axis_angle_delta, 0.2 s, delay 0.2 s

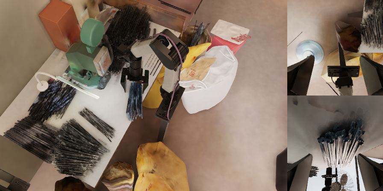R 195 -284 22, -6 25 -97, -92 -39 -4, 86. L 272 356 321, 47 0 -88, 0 -100 0, 87. Camera -101 194 1121, 19 -39 -90, -89 -45 0

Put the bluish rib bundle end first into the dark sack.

right position: -0.2 0.0 -1.1; rotation: 0.22 0.94 0.26 4.6; gripper: 8.7
left position: 0.0 0.0 0.0; rotation: -0.78 -0.28 -0.56 0.1; gripper: 8.7
